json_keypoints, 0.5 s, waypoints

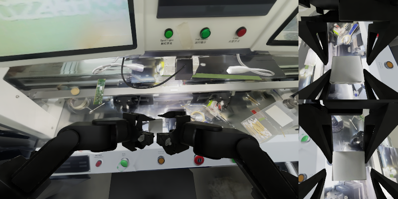R 359 -15 207, 39 68 -62, 86 -4 51, 77. L 357 18 213, 29 -78 -56, -87 3 -49, 53. Base. Camera 217 24 642, 50 0 -87, 0 -100 0
{"right": {"points": [311.9, -96.4, 282.1, 317.2, -13.4, 182.8, 401.1, -16.9, 232.2]}, "left": {"points": [322.1, 110.9, 280.6, 325.2, 18.9, 195.3, 388.8, 16.7, 231.3]}, "base": [0.0, 0.0, 0.000]}

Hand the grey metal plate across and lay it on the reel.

{"right": {"points": [317.7, -128.9, 285.1, 326.0, -41.6, 189.6, 409.6, -48.9, 240.7]}, "left": {"points": [323.5, 143.7, 281.9, 334.8, 49.9, 201.8, 387.6, 50.3, 231.9]}}
